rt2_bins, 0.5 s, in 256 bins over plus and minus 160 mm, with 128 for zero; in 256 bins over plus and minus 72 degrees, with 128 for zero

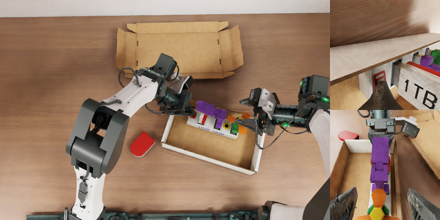R 298 -182 158, 28 80 -53, 94 -33 1, 58. L 338 -47 49, -18 -67 -72, -23 -69 69, 0. Camera 33 30 886, 35 1 -94, -1 -100 -1

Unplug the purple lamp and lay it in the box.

0 132 144 112 128 129 129 114 128 128 128 128 128 128 255
